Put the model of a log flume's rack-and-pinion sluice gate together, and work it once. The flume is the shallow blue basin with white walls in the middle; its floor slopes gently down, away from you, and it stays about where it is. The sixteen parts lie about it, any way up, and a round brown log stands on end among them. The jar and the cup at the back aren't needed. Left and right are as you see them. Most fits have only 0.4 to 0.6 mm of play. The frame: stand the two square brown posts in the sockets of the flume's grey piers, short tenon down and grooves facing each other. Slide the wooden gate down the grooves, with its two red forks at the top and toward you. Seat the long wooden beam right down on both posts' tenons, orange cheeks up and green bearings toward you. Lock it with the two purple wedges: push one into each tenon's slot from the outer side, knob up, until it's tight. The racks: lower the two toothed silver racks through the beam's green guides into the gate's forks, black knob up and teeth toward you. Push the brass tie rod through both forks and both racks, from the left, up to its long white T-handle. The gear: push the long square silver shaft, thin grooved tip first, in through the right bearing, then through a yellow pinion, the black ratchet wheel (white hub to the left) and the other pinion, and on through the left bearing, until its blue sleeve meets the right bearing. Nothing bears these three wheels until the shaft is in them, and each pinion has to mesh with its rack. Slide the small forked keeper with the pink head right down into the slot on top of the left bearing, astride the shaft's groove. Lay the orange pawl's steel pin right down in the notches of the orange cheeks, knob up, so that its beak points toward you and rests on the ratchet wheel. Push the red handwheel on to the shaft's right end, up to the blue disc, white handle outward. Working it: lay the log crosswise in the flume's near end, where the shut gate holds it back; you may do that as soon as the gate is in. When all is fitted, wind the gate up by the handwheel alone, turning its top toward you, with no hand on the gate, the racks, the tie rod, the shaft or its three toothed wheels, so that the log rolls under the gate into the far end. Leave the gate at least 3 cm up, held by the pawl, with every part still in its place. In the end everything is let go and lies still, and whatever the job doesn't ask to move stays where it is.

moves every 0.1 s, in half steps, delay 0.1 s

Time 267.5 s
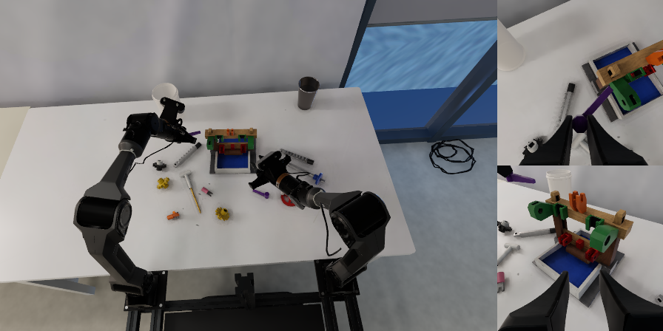C561 R500714374444539573578497562032 L440699392519586547591502458015

L530540527501492499490
L522526515
L515516511
L508514509
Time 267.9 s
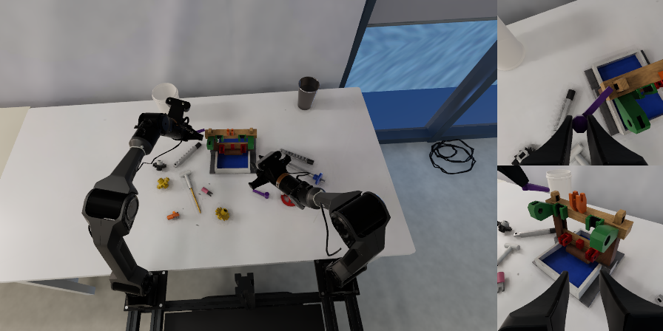C561 R500714374444539573578497562032 L443703396517586548593502464015

L506512510
L505510509
L505512509
L504510507
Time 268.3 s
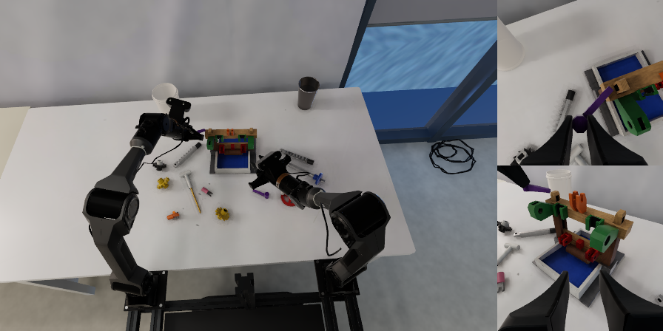C561 R500714374444539573578497562032 L443704397517586548593502464015

L504508504
L503506500
hold
hold
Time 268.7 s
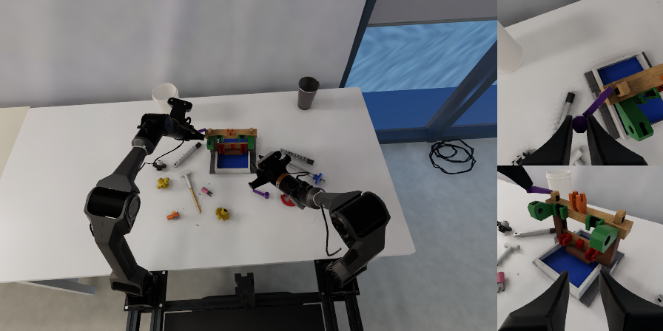C561 R500714374444539573578497562032 L444705397517585549593502463015

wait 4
L501502499503500500490
L503504497506498500490
L506504495507498499490
L507500496509500498490
